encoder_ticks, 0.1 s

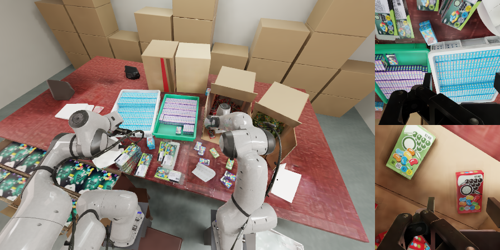R joints 10 32 -6 -108 5 147 -12, 666 -248 80, 13 1 -99, -22 98 -2, 75. L joints 3 -62 7 -161 4 127 7, 353 360 394, 47 2 -88, 2 100 3, 88. Camera -114 -45 1078, 64 4 -77, 9 -100 2
2167,2408,1984,817,2100,3723,1911,75,2082,1342,2126,216,2095,3497,2122,88

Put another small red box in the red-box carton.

2171,2440,1991,865,2088,3654,1901,74,2082,1342,2126,216,2095,3497,2122,88
